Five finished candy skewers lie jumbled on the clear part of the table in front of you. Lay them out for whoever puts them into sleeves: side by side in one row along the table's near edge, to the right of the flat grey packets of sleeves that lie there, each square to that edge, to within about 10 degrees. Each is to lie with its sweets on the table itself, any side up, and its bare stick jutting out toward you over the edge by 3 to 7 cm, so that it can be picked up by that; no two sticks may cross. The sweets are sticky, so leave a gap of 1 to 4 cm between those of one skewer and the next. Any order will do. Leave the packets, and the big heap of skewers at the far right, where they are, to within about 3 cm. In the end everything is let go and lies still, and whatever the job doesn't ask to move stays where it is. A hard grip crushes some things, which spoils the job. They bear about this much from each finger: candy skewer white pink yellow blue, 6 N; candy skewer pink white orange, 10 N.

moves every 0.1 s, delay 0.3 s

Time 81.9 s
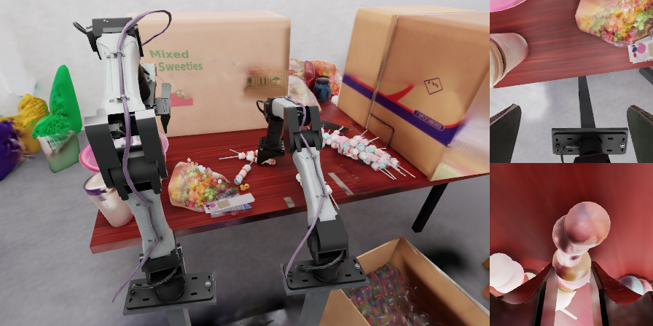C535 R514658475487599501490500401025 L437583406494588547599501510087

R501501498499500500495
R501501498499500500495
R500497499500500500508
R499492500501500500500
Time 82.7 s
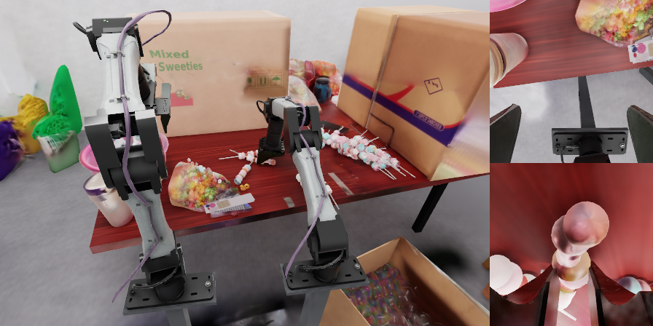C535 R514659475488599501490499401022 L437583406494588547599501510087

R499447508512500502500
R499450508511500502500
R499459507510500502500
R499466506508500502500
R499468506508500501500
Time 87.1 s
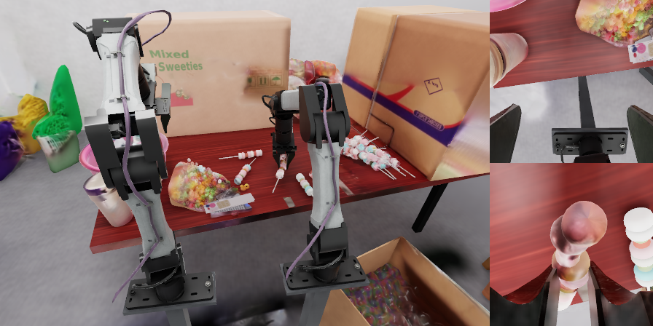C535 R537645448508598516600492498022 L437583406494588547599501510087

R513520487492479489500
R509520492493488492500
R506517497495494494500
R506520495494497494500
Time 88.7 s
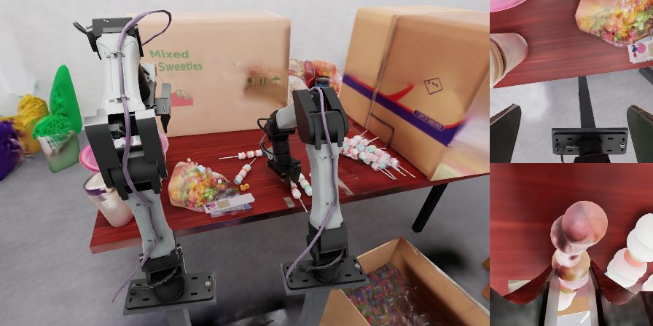C535 R543657437521598506586479547022 L437583406494588547599501510087

hold
hold
R500498499500500500514
R500497500
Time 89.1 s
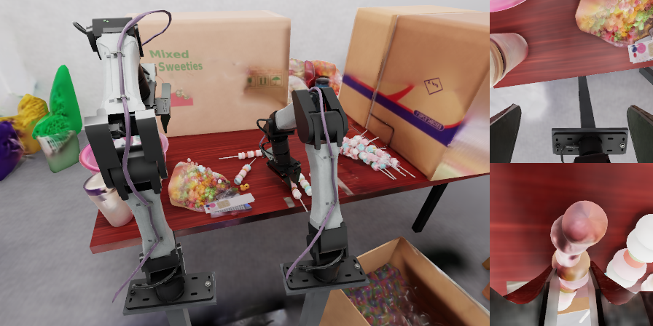C535 R544658437522597506585478548022 L437583406494588547599501510087

R500497500501500501515
R499497500501501501506
R499497500
R498498499
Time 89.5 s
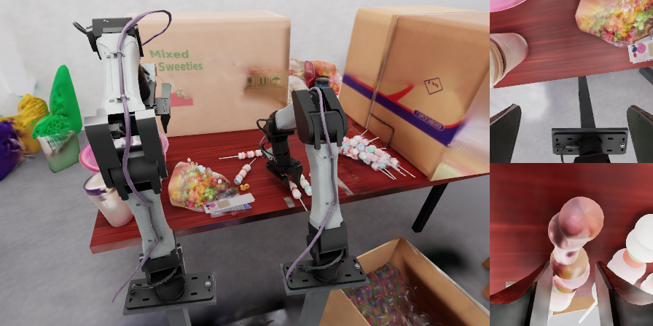C535 R544658437522597506585478548036 L437583406494588547599501510087

R498498499
R498498499
R497492500502500502500
R497487501503499503500
R492472504505493504500
R488458508507486506500
R478455511504472506500
R469459514499461506500
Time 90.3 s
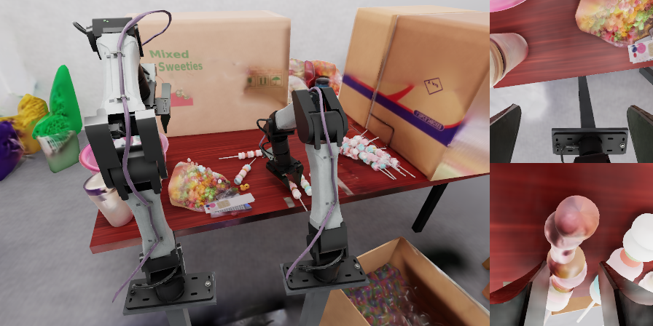C535 R544657437523597507585477548040 L437583406494588547599501510087

R457472518493447506500
R451483517488438505500
R448494515485432505500
R447504513484430504500
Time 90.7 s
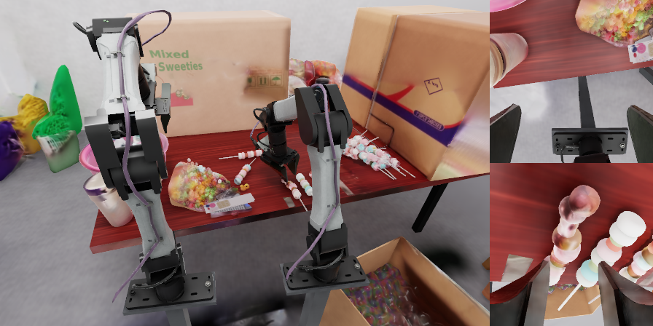C535 R538647441516598515571478567040 L437583406494588547599501510087

R447505511485429506505
R446502512488428508505
R445500512491430510505
R445500511493432511500
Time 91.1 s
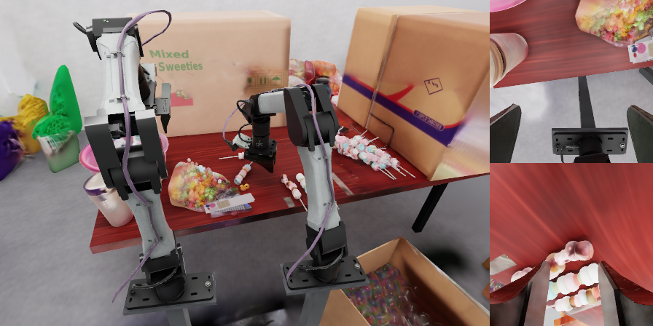C535 R521644449504599511517489598041 L437583406494588547599501510087

R452502509495442511500
R459503507496450510500
R471503503496466508500
R479502502497478506500
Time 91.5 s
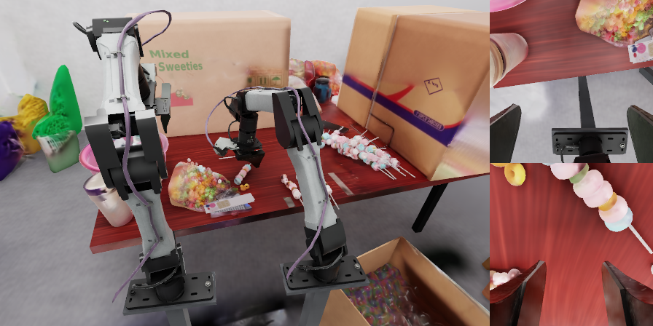C535 R505643455491600503454493589046 L437583406494588547599501510087

R486502498497487504500
R490502497497492503500
R492503496497495502500
R493503496497497502500
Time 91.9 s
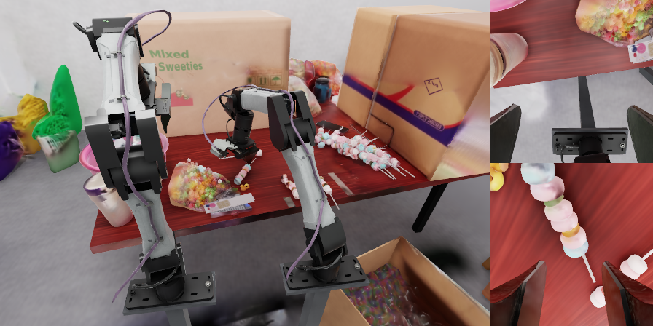C535 R497644458485599499429490570046 L437583406494588547599501510087

R493503496497497502500
R493503496497497502500
R494503497497498502500
R496501498
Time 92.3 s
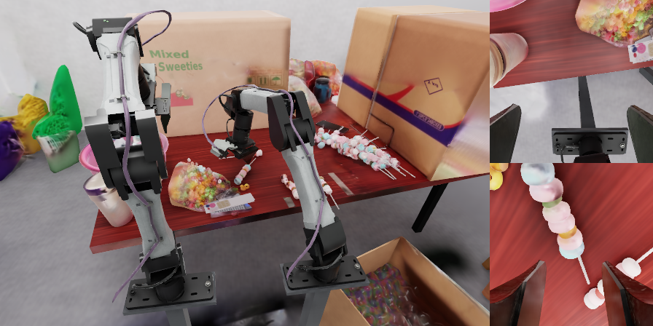C535 R496643458485599498427490567046 L437583406494588547599501510087

R498500499
hold
hold
hold
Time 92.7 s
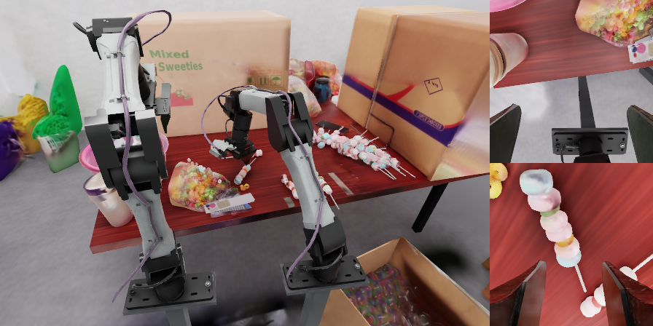C535 R494644457483598496425490566046 L437583406494588547599501510087

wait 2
R501503500501499499500
R500505499501498498500
R501512497499498497500
R502519496498498496500
R504528495496499495500
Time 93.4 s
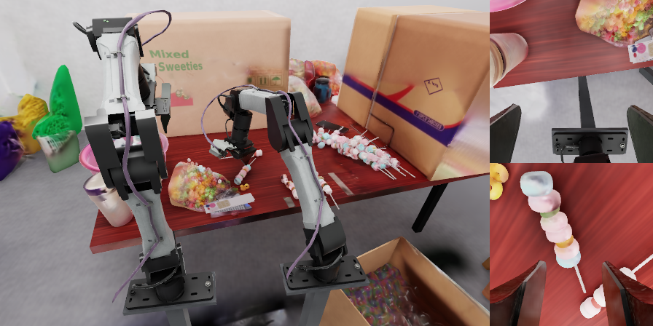C535 R494644457483598495425490566046 L437583406494588547599501510087

R506534494494500494500
R507534494494500494500
R507532495495500495500
R506523496497500496500
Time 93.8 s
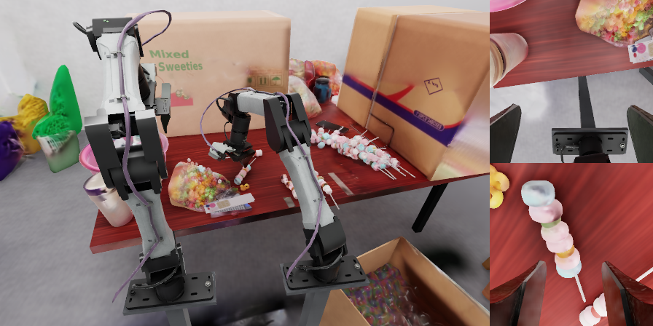C535 R494648456484598492424493565046 L437583406494588547599501510087

R505517497498500496500
R504513499499500497500
R504511499
R504508500
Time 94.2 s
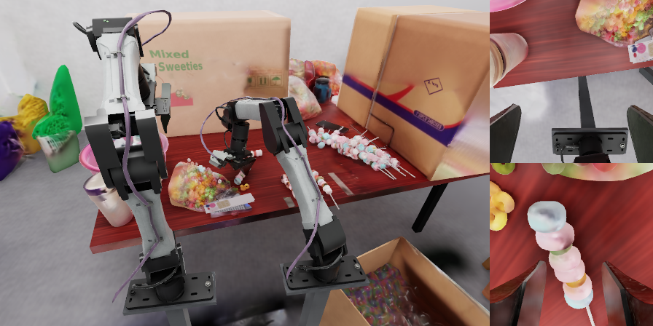C535 R494655455488598486424500565046 L437583406494588547599501510087

R504505500
R503505500
R503505500
R504505500
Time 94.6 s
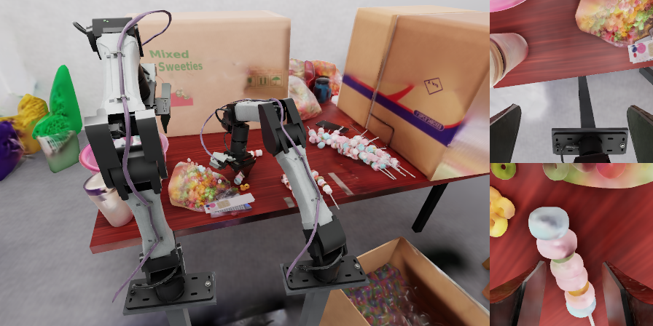C535 R495657454489598484424501565046 L437583406494588547599501510087

R503504501
R502502502
R501500503
R501500502
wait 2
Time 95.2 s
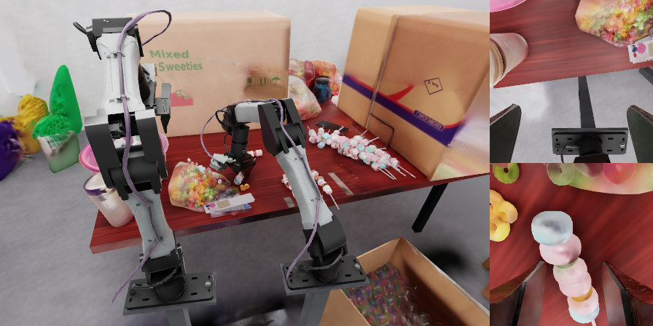C535 R495658454489598484424502565046 L437583406494588547599501510087

hold
hold
R500500499500500500495
R500500499500500500495
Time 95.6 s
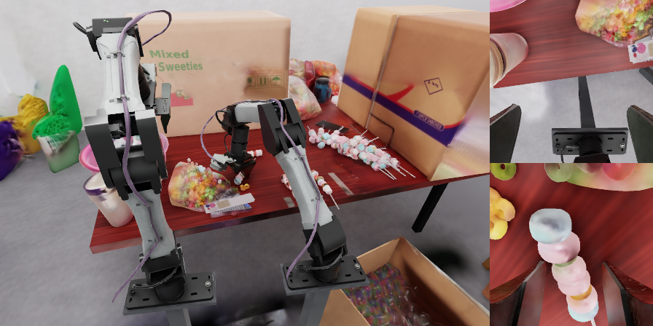C535 R495658454490598485424502565046 L437583406494588547599501510087

R500500499500500500495
R501500498499500500495
R501499498499500500495
R502499498499500500495
R502499498499500499495
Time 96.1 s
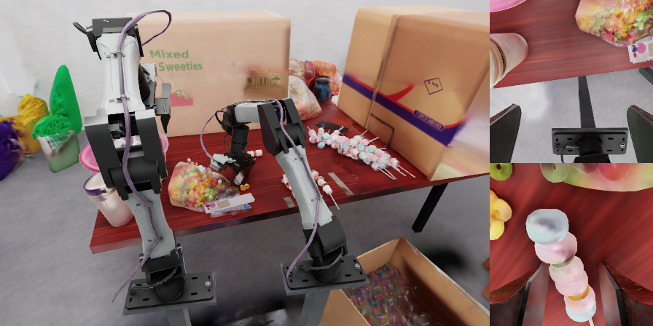C535 R495658455489598486424501565040 L437583406494588547599501510087

R503499498499500499495
R503499497499500499495
R503499497499500499495
R502499497499500499495
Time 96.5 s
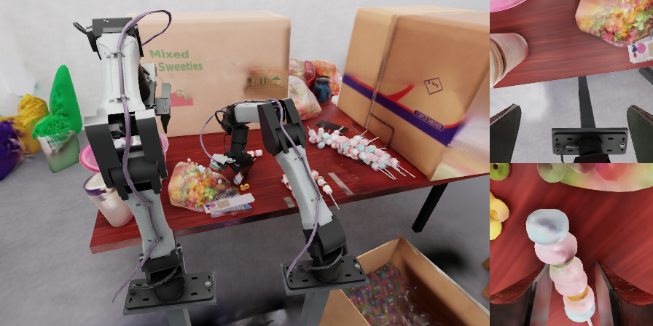C535 R495659455489598486424501565034 L437583406494588547599501510087

R502499497499500499495
R502499497499500499495
R502499497498501499495
R503499497498501499495
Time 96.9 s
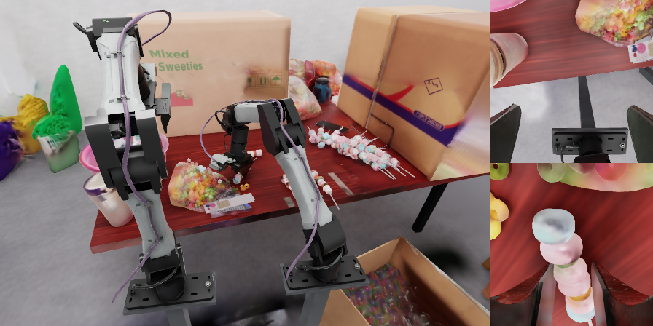C535 R494659455489598486423500564028 L437583406494588547599501510087

R502499497499500499495
R502500498499500500495
R502500498499500500495
R501500499499501500495
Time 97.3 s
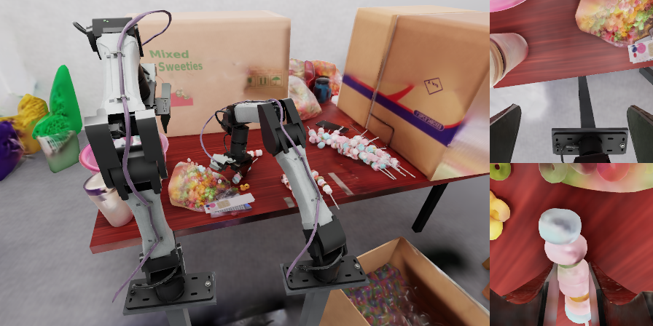C535 R495658455489598486423501564022 L437583406494588547599501510087

R501500499499501500495
R501500499499500500495
hold
hold
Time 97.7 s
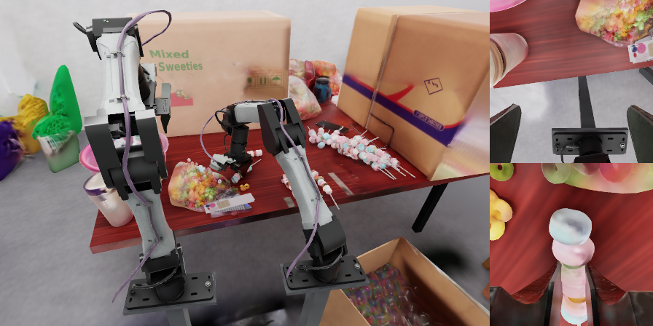C535 R495658454490598486423501564017 L437583406494588547599501510087

R500496500501500500507
R500492501
R499482502504500502500
R498472504506500503500
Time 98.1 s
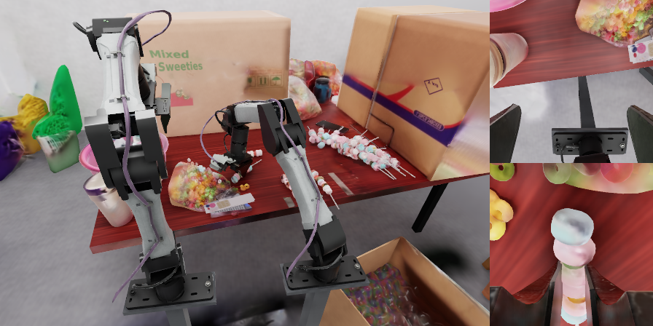C535 R495658454490598486423501564017 L437583406494588547599501510087

R496462507509500505500
R494453511512500506500
R494454512512500507500
R494460512511500506500
